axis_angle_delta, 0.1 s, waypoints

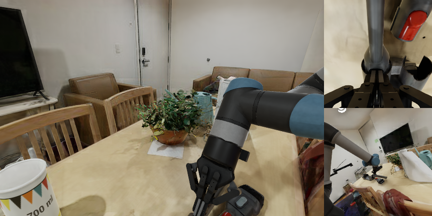R 501 287 82, -11 57 -82, -98 -18 1, 1. Camera 361 500 411, 74 -56 -37, -60 -80 0

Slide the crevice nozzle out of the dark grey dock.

position: 0.0 -0.3 -0.1; rotation: -0.67 -0.36 0.65 0.5; gripper: 0.0
